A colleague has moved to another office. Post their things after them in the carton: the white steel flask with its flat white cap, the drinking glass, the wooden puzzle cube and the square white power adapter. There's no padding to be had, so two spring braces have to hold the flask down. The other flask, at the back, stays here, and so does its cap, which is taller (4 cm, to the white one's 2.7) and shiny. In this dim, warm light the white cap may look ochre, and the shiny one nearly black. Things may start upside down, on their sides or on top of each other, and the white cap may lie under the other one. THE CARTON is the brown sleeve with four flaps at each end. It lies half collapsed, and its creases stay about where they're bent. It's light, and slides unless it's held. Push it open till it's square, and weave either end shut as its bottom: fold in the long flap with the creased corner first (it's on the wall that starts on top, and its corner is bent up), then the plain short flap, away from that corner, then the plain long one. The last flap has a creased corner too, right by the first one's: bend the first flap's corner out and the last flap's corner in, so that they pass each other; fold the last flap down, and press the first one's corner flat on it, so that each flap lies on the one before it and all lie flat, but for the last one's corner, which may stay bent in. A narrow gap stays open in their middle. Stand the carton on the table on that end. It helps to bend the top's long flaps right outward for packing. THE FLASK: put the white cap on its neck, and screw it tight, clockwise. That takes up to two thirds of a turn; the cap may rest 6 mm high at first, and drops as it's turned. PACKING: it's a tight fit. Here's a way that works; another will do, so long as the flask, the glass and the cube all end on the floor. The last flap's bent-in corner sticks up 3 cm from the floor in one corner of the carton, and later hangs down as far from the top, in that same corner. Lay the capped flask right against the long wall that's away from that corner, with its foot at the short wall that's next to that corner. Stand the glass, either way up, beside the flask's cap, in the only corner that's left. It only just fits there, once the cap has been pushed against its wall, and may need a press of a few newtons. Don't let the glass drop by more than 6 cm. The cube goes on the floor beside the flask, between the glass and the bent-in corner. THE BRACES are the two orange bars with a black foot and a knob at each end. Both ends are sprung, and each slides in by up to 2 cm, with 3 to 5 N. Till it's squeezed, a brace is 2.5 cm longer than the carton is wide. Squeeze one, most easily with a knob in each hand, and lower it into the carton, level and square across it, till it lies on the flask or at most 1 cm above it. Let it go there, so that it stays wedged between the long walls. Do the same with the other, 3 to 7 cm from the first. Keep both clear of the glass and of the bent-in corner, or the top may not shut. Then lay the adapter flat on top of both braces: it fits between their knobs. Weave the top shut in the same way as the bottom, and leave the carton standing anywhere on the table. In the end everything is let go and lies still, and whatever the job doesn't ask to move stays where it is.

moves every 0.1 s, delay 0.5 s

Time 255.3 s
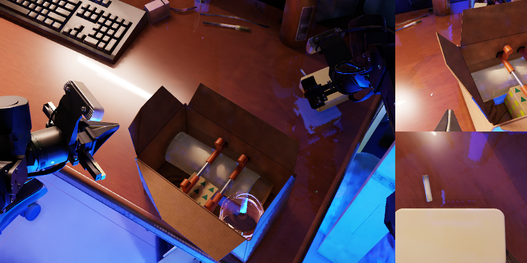C559 R562710400477587543589501545078 L466678359572542556561500421000

R486471489503496501490 L503501499
R486474484501496501490 L505501498
R483466478501495501490 L507499498
R486470487503496501490 L505500498
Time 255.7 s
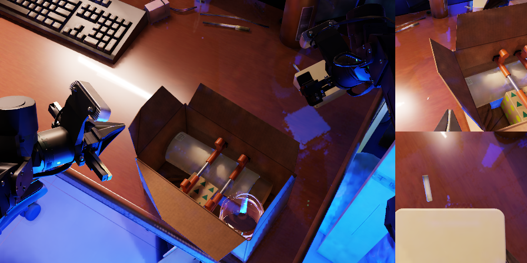C559 R557700396474587542586501551078 L469678358572542556561500421000

R485474485502497501490 L505501499
R484475481501498501490 L506502500
R481468476501497501490 L508502499
R485475485502498501490 L504503500
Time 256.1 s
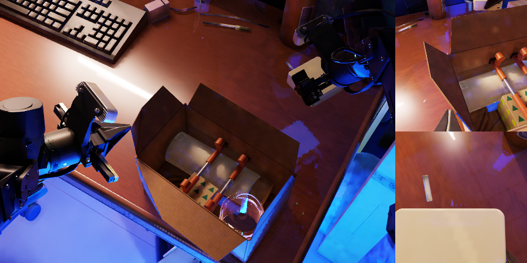C559 R552691391471586541583502555078 L471677357572542556561501421000

R486479484 L504504501
R485478481501500501490 L506505502
R481472475 L508507503
R485478484 L504506502
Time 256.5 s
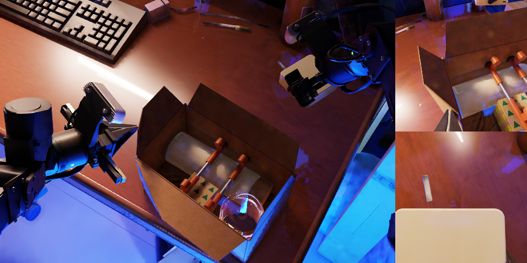C559 R546683384469586540581502559078 L474677356572542556561501421000

R485483483501500500490 L503507503
R484485479500500500490 L504509504
R479479473 L505510505
R483482482 L502508504
